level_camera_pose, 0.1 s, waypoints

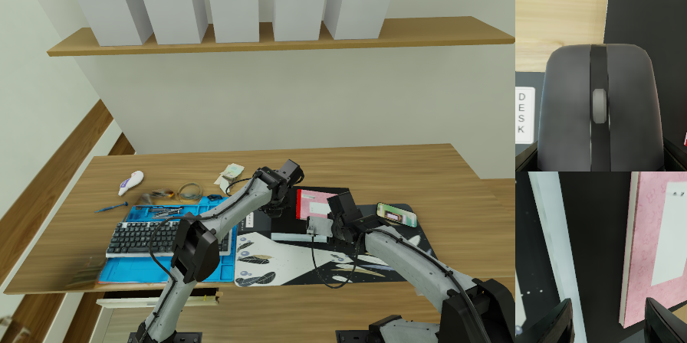R 237 716 368, 2 88 48, 11 -48 87, 45. L 38 695 460, 0 92 39, 100 -3 6, 60. Camera 806, -2 75 66, 100 2 0
R559679342502588548511452587045 L510674365500592539600497506060

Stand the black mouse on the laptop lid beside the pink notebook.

R563673346506581558510442581045 L513676364502593538600497502050
